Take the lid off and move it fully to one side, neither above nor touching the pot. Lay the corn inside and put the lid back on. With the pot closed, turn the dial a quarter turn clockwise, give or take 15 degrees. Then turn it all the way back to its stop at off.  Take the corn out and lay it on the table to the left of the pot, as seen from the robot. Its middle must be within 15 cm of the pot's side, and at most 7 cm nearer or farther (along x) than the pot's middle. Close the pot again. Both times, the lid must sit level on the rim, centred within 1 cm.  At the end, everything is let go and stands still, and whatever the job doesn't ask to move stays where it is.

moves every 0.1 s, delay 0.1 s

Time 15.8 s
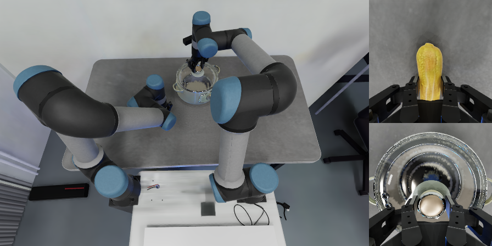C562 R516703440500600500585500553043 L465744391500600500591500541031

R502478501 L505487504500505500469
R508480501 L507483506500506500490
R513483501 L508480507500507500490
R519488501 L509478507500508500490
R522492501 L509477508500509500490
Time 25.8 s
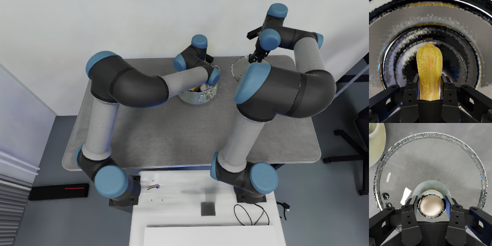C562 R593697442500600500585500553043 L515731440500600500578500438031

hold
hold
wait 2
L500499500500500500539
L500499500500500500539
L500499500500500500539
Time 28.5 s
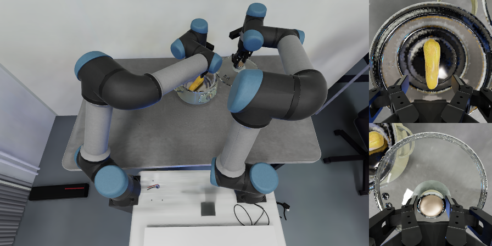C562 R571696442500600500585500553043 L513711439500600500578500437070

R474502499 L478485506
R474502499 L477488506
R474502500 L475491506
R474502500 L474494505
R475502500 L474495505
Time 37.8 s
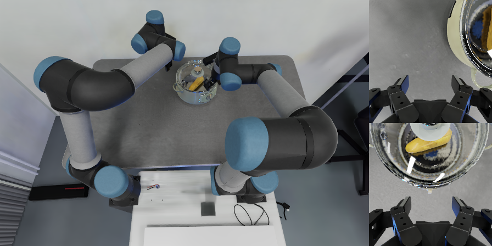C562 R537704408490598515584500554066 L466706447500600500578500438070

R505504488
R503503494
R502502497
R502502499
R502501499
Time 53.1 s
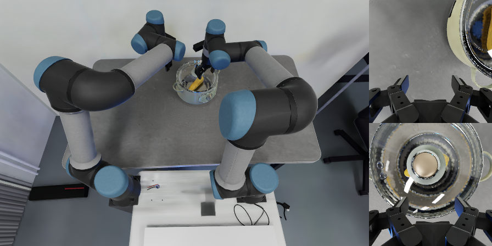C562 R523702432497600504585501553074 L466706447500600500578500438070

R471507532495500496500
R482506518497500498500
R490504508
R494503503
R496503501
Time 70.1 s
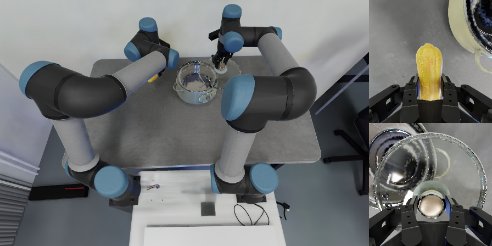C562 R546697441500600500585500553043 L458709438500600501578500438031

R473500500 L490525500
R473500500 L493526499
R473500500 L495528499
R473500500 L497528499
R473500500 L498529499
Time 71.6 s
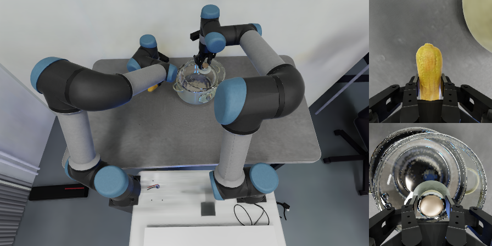C562 R524697440500600500585500553043 L456730438501600501578500438031

R481501500 L499521499
R482502500 L499519499
R484502500 L499518499
R485502500 L499516499
R488504500 L499515499
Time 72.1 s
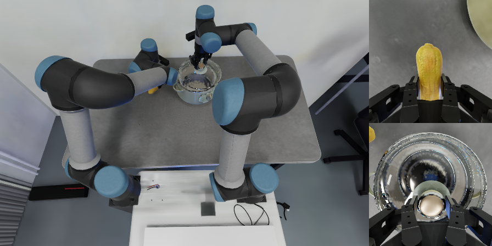C562 R519697440500600500585500553043 L456735438501600501578500438031

R490505500 L499514499
R493507500 L499514499
R494507500 L499513499
R495508500 L499512499
R495508500 L499511499
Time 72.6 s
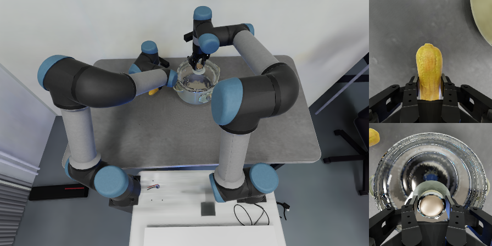C562 R517699440500600500585500553043 L456738438501600501578500438031

R496507500 L499510499
R496507499 L499509499
R497506499 L499509499
R497506499 L499508499
R497506499 L499508499
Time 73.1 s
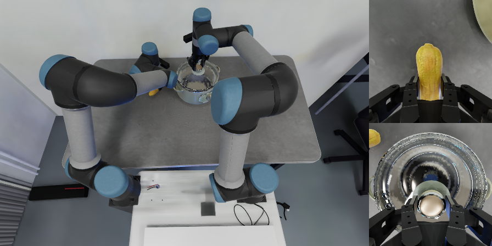C562 R517700440500600500585500553043 L456740438501600501578500438031

R497506499 L499508499
R498506499 L499508499
R498506499 L499508499
R498506499 L499508499
R498506499 L499508499
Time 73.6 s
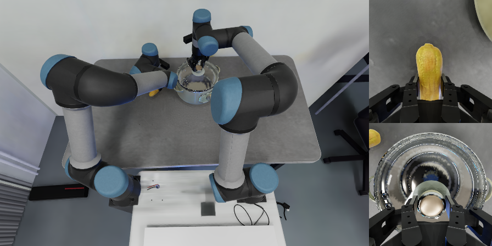C562 R517701440500600500585500553043 L456741438501600501578500438031

R498506499 L499508499
R498506499 L499508499
R498506499 L499508499
R498505499 L499507499
R498504499 L499506499
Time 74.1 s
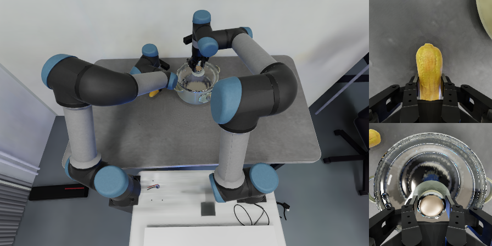C562 R517702440500600500585500553043 L456742438501600501578500438031

R498503499 L499505499
R498502499 L499505499
R498502499 L499504499
R498501499 L499503499
hold
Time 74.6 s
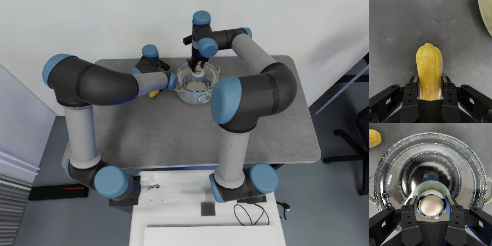C562 R516703440500600500585500553043 L456743438500600500578500438031

hold
hold
hold
hold
R500500500500500500540 L500499501500500500540
R500500500500500500540 L500499501500500500540
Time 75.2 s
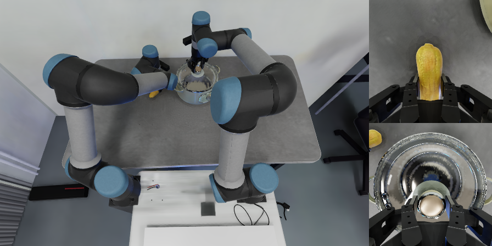C562 R516703440500600500585500553043 L456744438500600500578500438031

R500500500500500500540 L500499501500500500540
R500500500500500500540 L500499501500500500540
R500494500500500500536 L500492501500500500540
R500488500500500500521 L500487501500500500530
R500482500500500500507 L500481500500500500514
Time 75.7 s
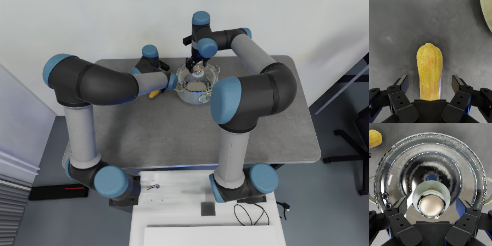C562 R516703440500600500585500553080 L456743438500600500578500438071

R500477500 L501477501500500500513
R500474500 L501474501500500500505
R500472500 L501473501
R500471500 L501473501
R500472500 L501473501
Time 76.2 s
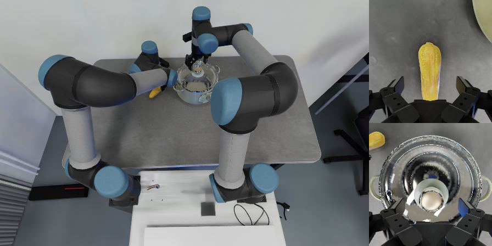C562 R516697440500600499585500553085 L456737438500600499578500438085

R500472500 L501473500
R500472500 L501473500
R500477500 L501479500
R500483500 L501485501
R500488500 L501490501
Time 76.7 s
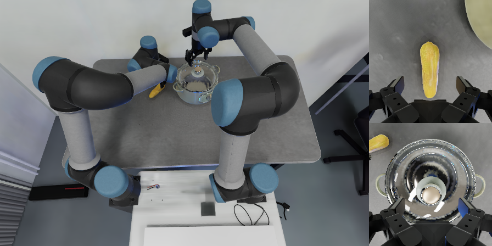C562 R516691440500600499585500553085 L456730438500600499578500438085

R500492500 L501494501
R500494499 L501496501
R500495499 L501496501
R500497499 L501497500
R500498500 L501498500
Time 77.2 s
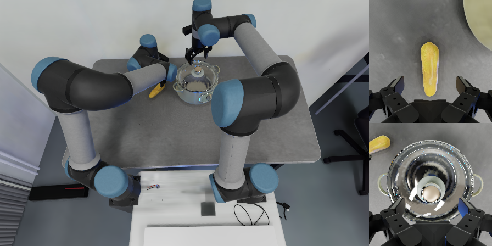C562 R516689440500600500585500553085 L456729438500600499578500438085

hold
hold
hold
hold
hold
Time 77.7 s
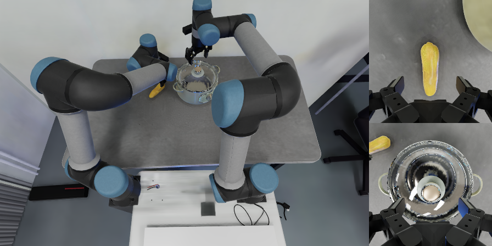C562 R516688440500600500585500553085 L456729438500600500578500438085

hold
hold
hold
hold
hold
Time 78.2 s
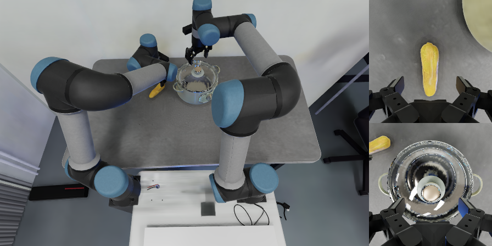C562 R516688440500600500585500553085 L456728438500600500578500438085

hold
hold
hold
hold
hold
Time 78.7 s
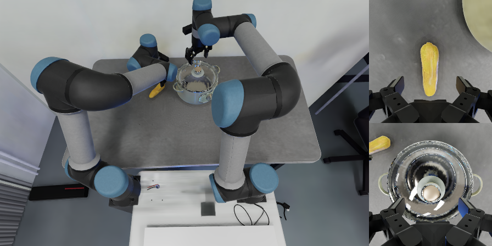C562 R516688440500600500585500553085 L456729438500600500578500438085

done
